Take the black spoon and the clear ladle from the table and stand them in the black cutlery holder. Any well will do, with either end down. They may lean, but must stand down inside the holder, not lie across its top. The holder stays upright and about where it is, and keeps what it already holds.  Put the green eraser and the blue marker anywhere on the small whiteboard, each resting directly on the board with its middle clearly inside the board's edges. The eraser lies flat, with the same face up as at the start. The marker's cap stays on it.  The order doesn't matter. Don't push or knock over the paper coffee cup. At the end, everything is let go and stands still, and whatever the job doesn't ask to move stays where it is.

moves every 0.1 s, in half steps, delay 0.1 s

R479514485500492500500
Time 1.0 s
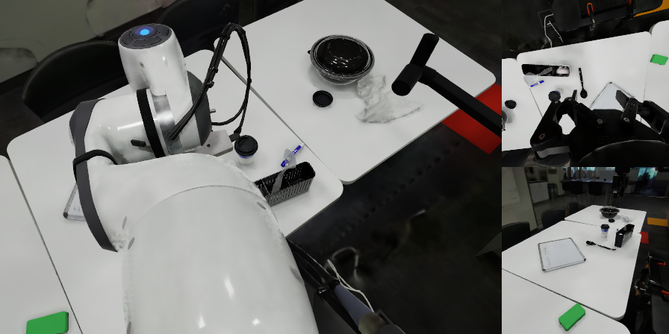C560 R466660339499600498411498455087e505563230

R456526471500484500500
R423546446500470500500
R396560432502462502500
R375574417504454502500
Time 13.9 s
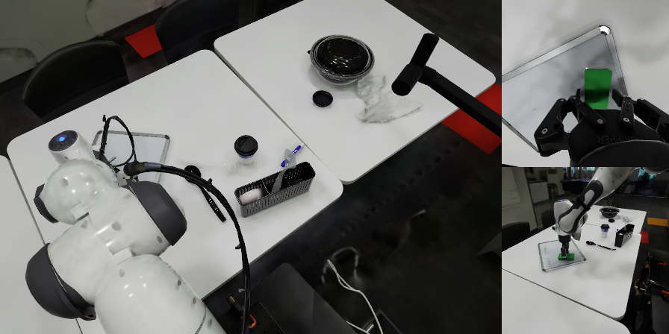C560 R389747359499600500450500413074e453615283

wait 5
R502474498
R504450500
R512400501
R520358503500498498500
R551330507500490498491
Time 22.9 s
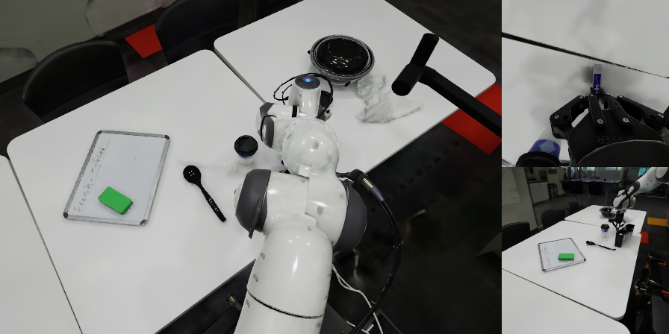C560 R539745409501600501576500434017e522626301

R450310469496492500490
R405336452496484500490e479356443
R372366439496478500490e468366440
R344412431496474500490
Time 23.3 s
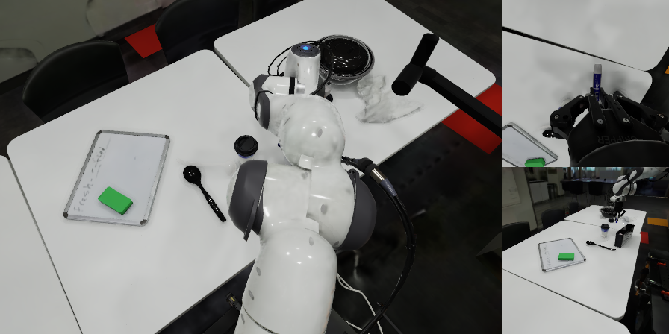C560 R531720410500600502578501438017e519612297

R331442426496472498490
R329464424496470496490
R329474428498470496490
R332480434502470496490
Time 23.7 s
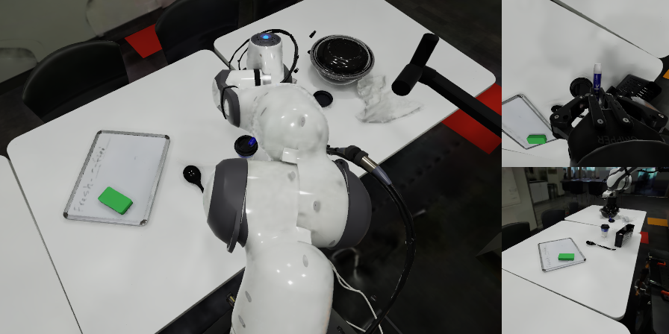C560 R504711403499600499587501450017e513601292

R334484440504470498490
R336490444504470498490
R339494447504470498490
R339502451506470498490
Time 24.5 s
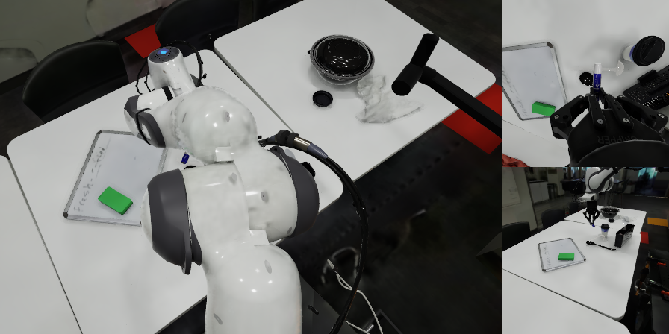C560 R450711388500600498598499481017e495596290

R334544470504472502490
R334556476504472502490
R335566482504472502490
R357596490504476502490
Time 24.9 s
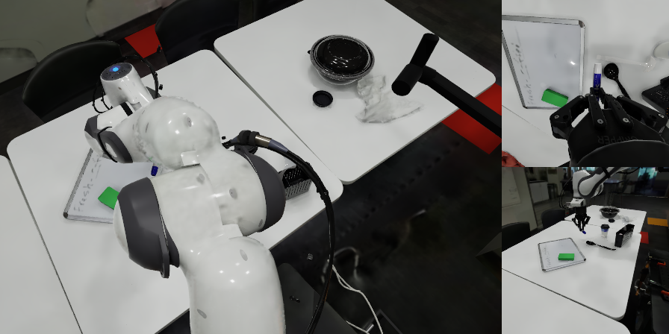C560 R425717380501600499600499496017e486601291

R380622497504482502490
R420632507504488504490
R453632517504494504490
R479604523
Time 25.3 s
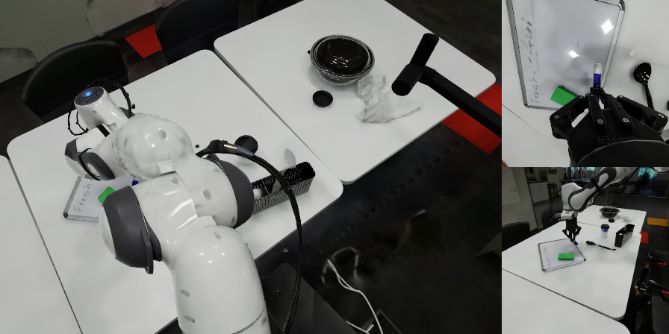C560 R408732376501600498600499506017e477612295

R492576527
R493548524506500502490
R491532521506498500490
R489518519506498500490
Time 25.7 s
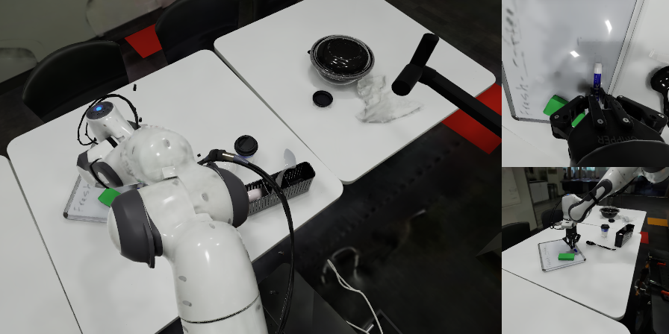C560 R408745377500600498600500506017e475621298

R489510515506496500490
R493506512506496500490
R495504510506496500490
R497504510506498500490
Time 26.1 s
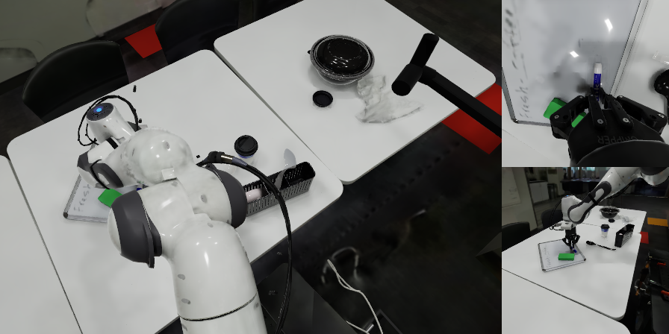C560 R407746378500600498600500506017e474623298

R497504510506498500490
R496504508
R496502504
hold
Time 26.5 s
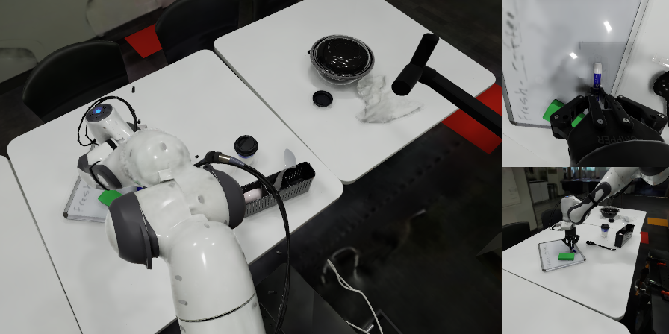C560 R407746379501600500600499507017e473623298

hold
hold
hold
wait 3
R500498498498500502520
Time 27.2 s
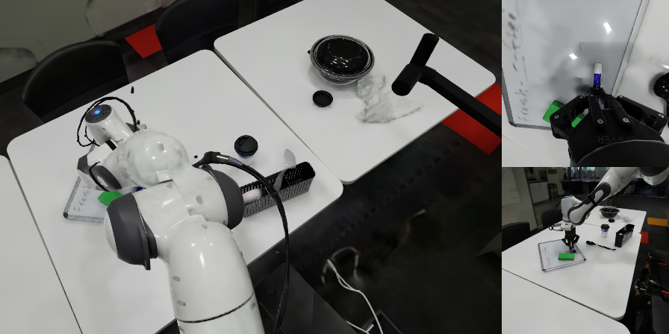C560 R406746379501600501600499507017e473623298

R500498498498500502520
R500498498498500502520
R500498498498500500512
hold
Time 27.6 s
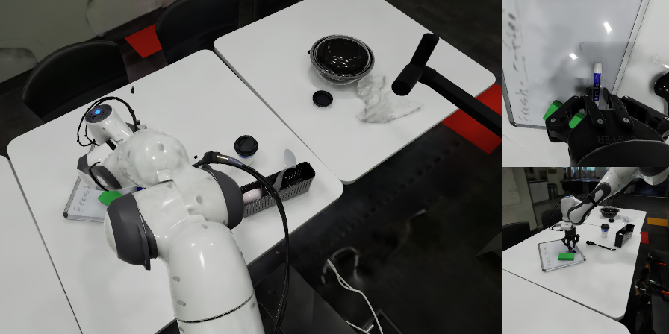C560 R406746379500600501600500507036e473623298

hold
hold
hold
hold
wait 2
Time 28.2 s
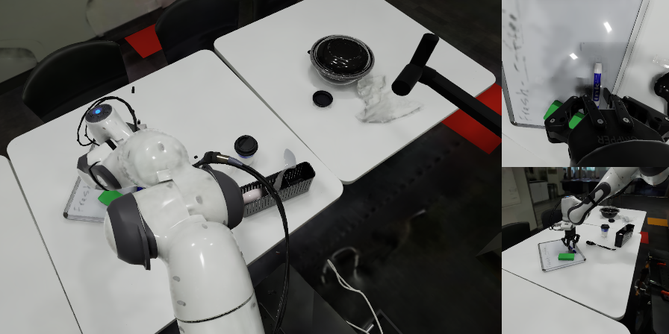C560 R406746379500600501600500507037e473623298

hold
R502478498
R502454498
R512410499500510500500
R526372500500520502500
R562384502498548504500
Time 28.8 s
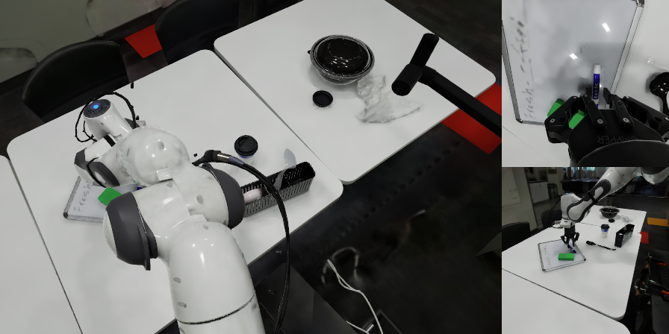C560 R406741381499600501600501505037e474621297

R598412500498574504500
R624452499496592504500
R634480500496600504500
R632494504498604504505
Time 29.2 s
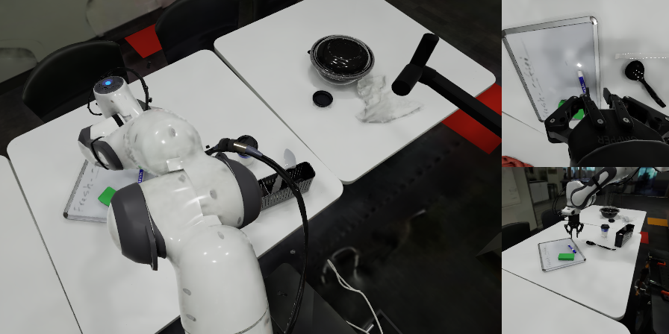C560 R417727384496600500596504473037e480610295

R627498506500606504505
R621498507498606504505
R619496507498606506500
R617498509498606506500
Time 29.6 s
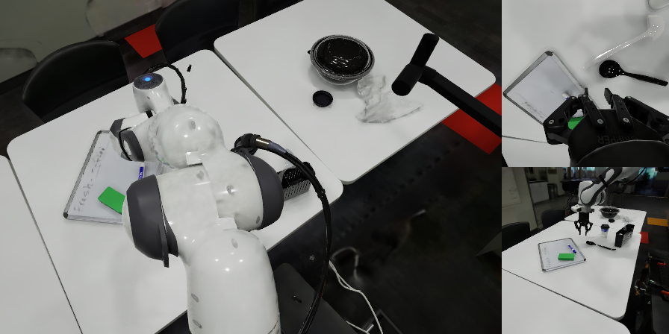C560 R436728388493600499570505429042e487605295

R619500511498606506500
R617502511496604506500
R613504511494602506500
R597504510496588504500
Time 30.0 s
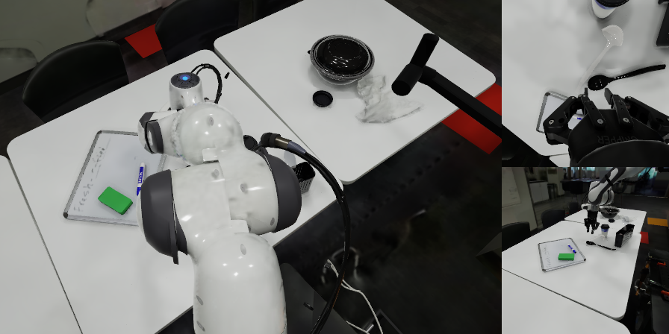C560 R454729391488599500527503404043e492603294

R583504509496576502500
R560502504498560502500
R546502503498550500500
R530500500500534500500
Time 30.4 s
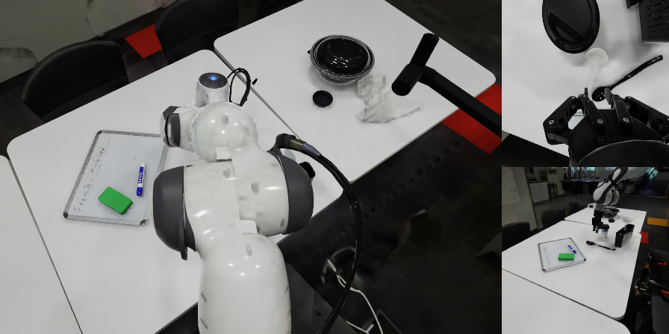C560 R466731393486599500492499400043e496603294

R518498497502522498500
R508498496504514498500
R506498496504512498500
R506496496504510496500
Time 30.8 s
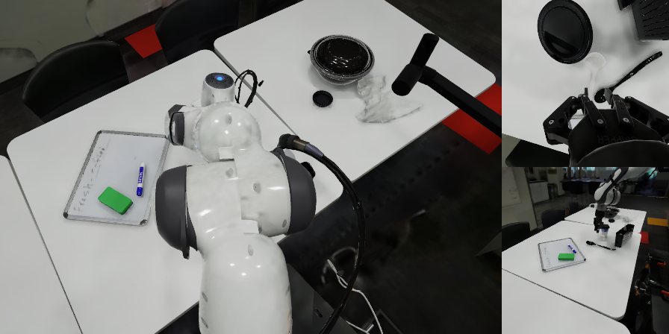C560 R468731393485599501483498401043e497603294

R506496496504508496500
R506496496504506496500
R506494496
R504496496
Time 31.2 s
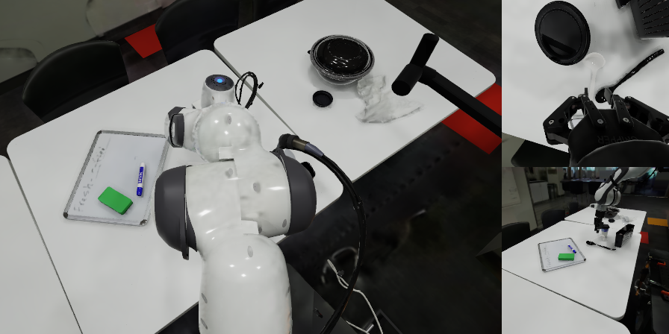C560 R469731393485599502480499402043e497602294

R504496498
hold
hold
R502504502
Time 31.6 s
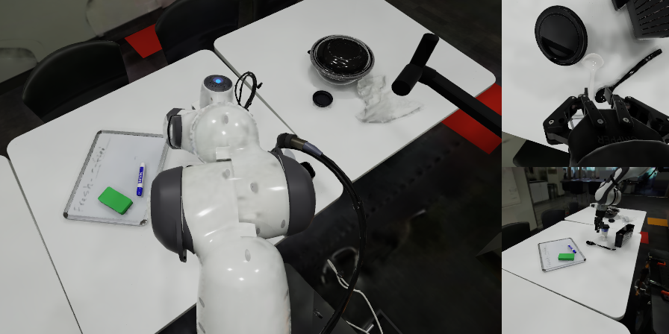C560 R469730393486599503479500402043e496601293

R502504502
hold
hold
hold
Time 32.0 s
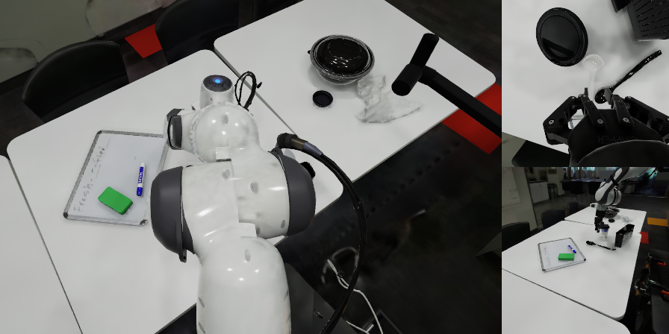C560 R469730392487599503480500402043e496601293

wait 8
R494526504500498502500
R490550505500496502500
R486578507
R483596511
R483590513
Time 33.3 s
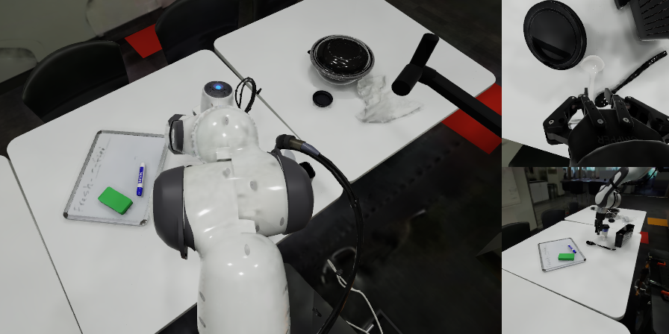C560 R469737392487599503479500402043e496604295

R483574515500494502500
R487544517500494502500
R489518517
R491502517
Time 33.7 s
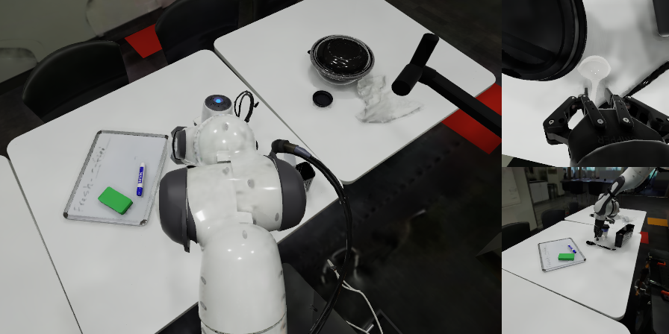C560 R468748392487599502480499402043e495611299

R491496513
R492496508
R492498504
R492500502
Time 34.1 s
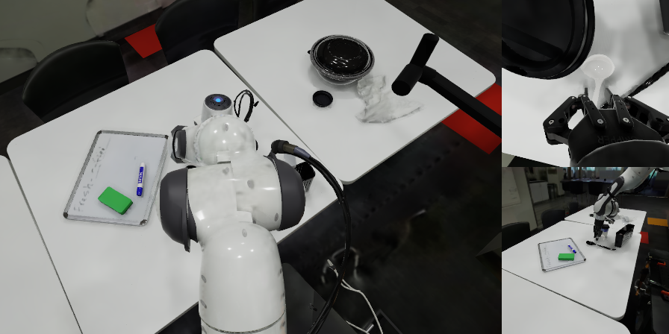C560 R468748393487599503480500402043e495613299

R494502500
hold
hold
hold
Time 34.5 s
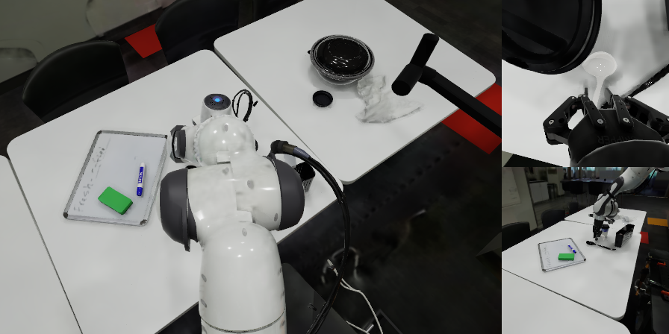C560 R467748394486599503482500402043e495613300

R500498496
R500496498
hold
hold
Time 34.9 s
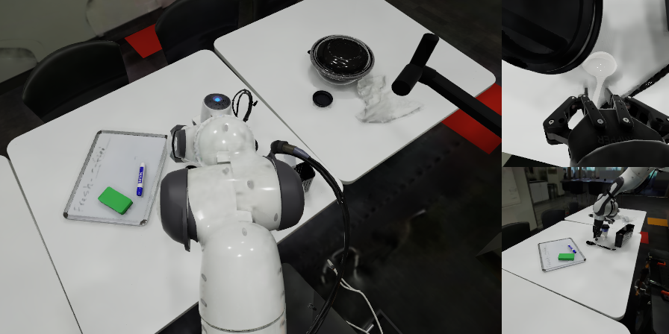C560 R467748394486599502482500402043e495613300

hold
hold
R500498498500502500460
R500498498500502500460
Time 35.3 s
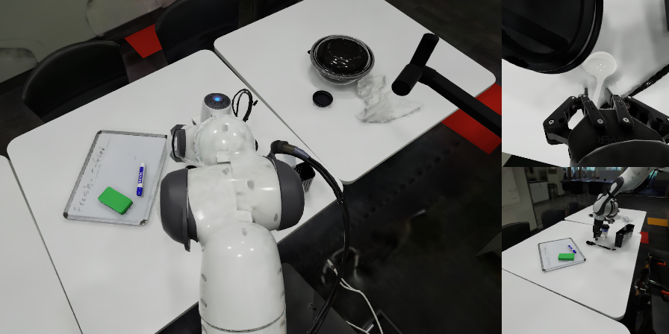C560 R467748394486599502482500402041e495613300

R500498498500502500460
R500498498500502500470
R500498498500502500480
R502498498500500500488
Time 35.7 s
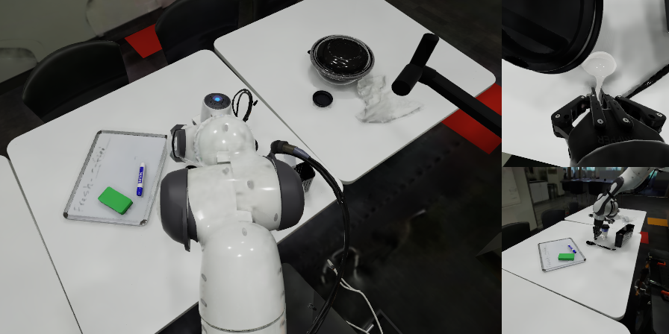C560 R467748394486599502482500402012e495613300

R502498498500500500488
R502498498500500500488
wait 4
R489496513
R476494527
R466474538
R459456549
R464412542502504500490
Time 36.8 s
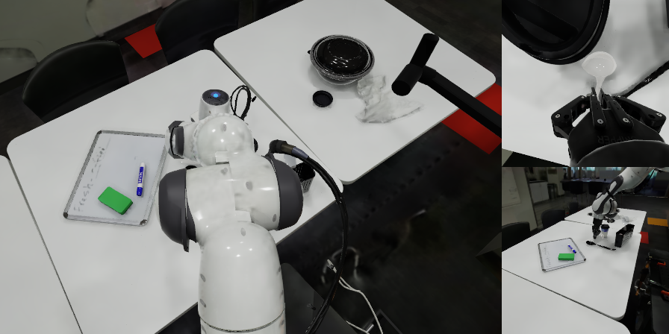C560 R465745396486599502483500401012e494613299

R476374531502508500490
R501340516502528504490
R522318501502546508490
R549336483501568514490
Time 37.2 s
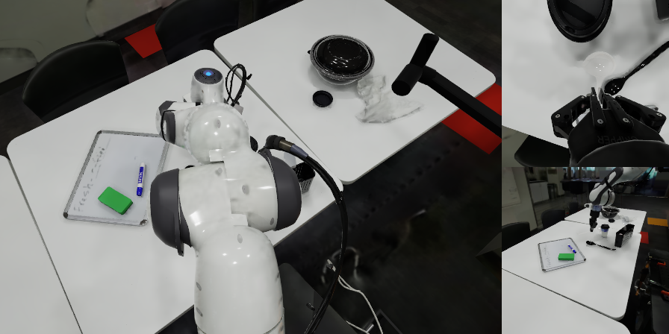C560 R461728402484599505477501403012e493607296

R570362466501586520490
R583396455498596526490
R587418455500602528490
R586430457498602532490
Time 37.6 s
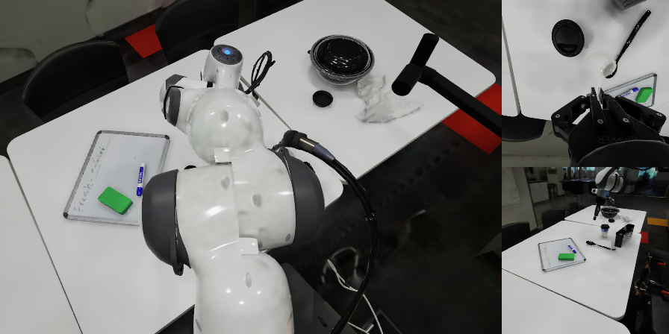C560 R469706401476596513441496420012e497592286

R584432459498602534490
R580432461496600538490
R580430463494600540490
R580432465491598545490
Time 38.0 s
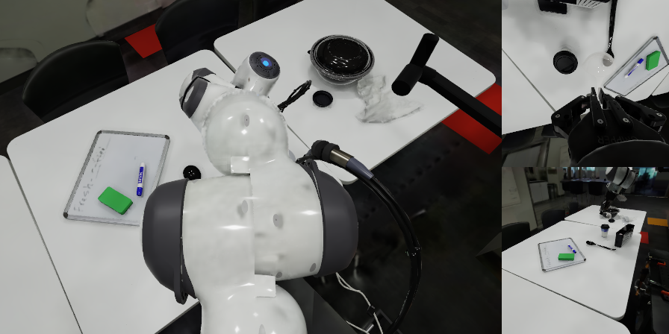C560 R481696397467591526411479458012e502582277

R578436467489596547490
R578442469485592551490
R576446469483590553490
R574454472481588557490
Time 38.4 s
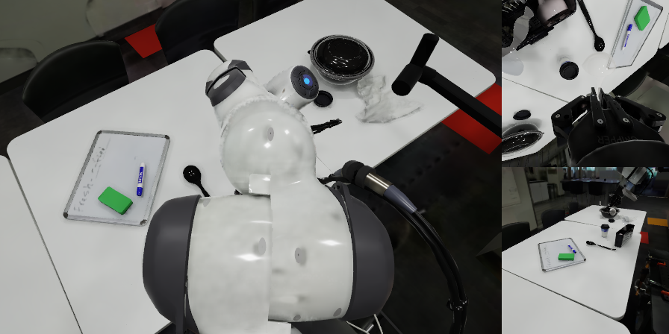C560 R493687393459583538411454504012e506576268

R572458470480586561490
R568464470476580566490
R568466470474578570490
R570472472472574572490
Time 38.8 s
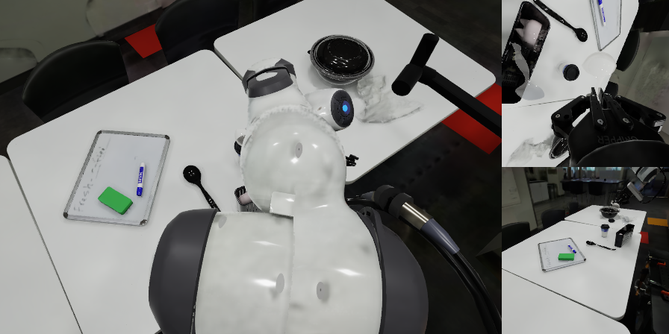C560 R505681390454573550440433543012e509572262

R572476472470572576490
R574482472469568578490
R575486474469566580490
R575494476467562582490
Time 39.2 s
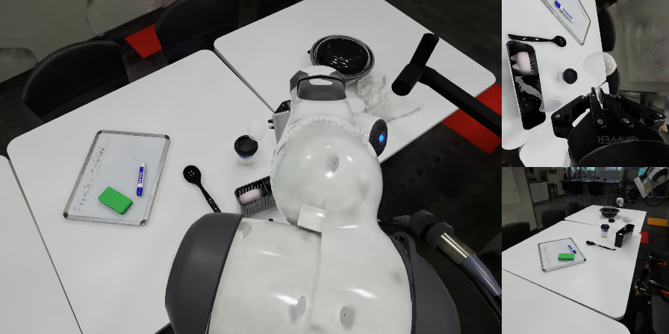C560 R516678386448561559488426566012e513571259

R573500476465558584490
R573508478463554588490
R575516482461552590490
R575528484461546590490
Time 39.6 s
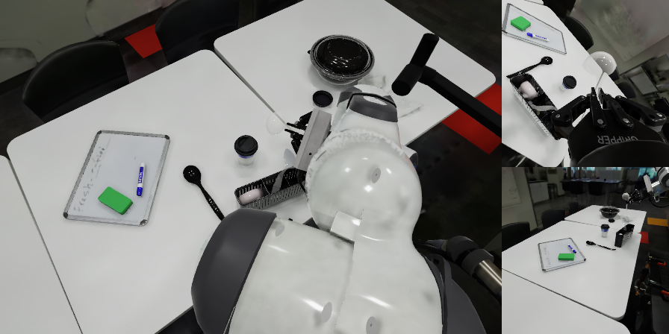C560 R527677382443548567537442573012e518572258

R575536486461542588490
R568538490463534582490
R562538494466530576490
R548532503473520560490
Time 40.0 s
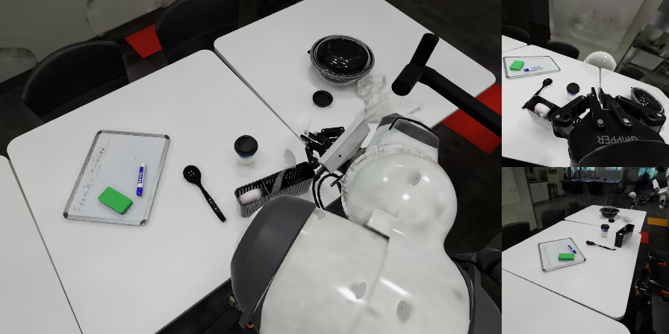C560 R538680377441534573570478568012e524575260

R539526510479514547490
R525520513484508529490
R517514515489504519490
R511510513493502510490
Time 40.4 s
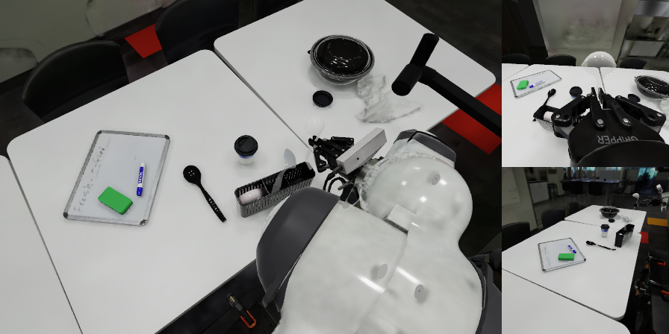C560 R542682376440528575577498563012e529578263

R509508514494502508490
R509510512494500506490
R507510512494500506490
R507510510494500504490
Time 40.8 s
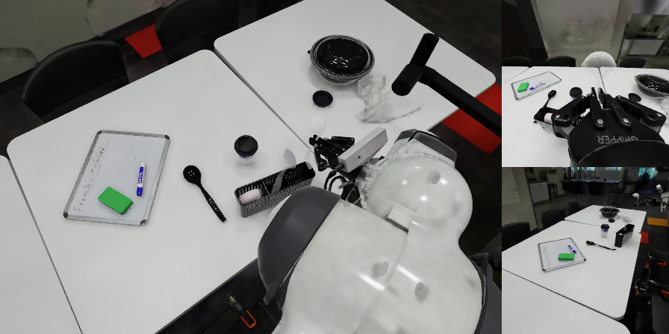C560 R543682377440528575578500563012e529578263

R504510506
R502508502
R500504498
hold
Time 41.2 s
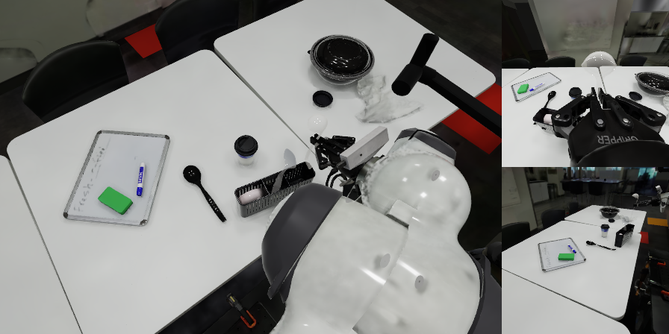C560 R544683379439527575578504562012e530580265

R498498496
R498498494
R498518496
R496538496
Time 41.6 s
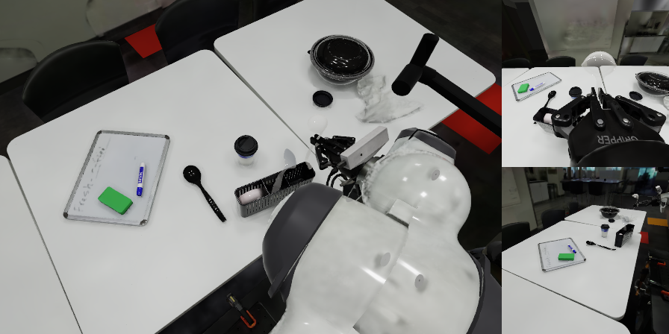C560 R544684379439528574578504562012e531580265

R496562496
R496580498
R498584502
R500582506506500498490
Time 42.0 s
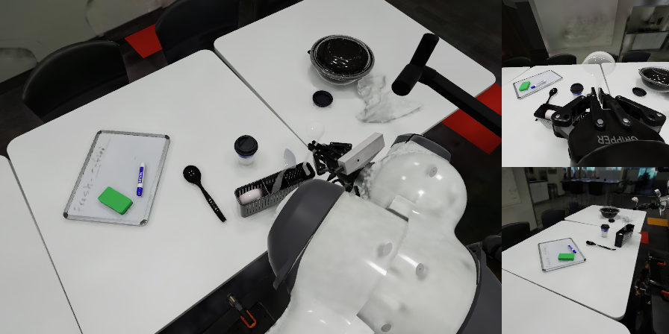C560 R543691377438529573577506563012e532582268

R503572510508502498490
R505562512508502498490
R507554512510504497490
R507546512510504497490
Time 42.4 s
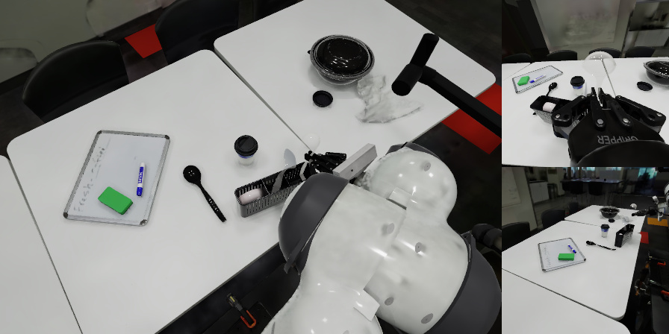C560 R542702377437530572577507564012e536588273

R507542512510504497490
R507538510508504498490
R507534510508504498490
R507532510508504498490
